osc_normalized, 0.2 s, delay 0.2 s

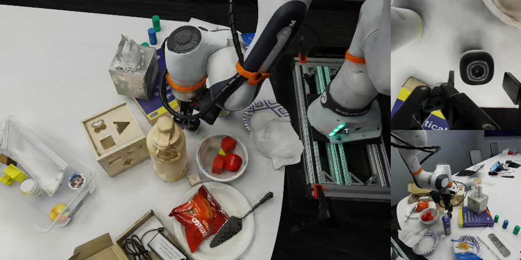R 433 42 78, -3 -5 -100, 46 89 -6, 65. Camera 398 478 848, 2 -45 -89, -100 -5 0

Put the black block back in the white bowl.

[0.001, -0.003, -0.086, 0.000, 0.000, 0.000, -0.43]
